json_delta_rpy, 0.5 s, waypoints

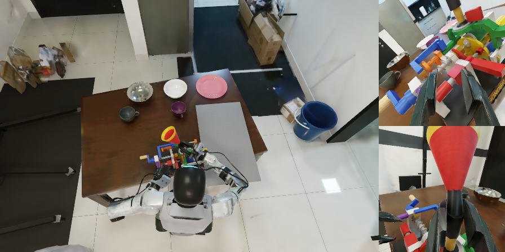R 310 53 219, 35 91 23, 93 -37 6, 21. L 222 127 130, 93 -35 -2, -31 -80 -50, 30. Camera -181 -16 1235, 51 3 -86, 7 -100 0

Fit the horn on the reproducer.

{"right": {"position": {"x": 1.5, "y": -1.6, "z": -2.5}, "rotation": {"roll": 0.0, "pitch": -0.1, "yaw": 0.0}, "grip": 0.07}, "left": {"position": {"x": 0.0, "y": -0.1, "z": 0.3}, "rotation": {"roll": -0.1, "pitch": -0.1, "yaw": 0.0}}}
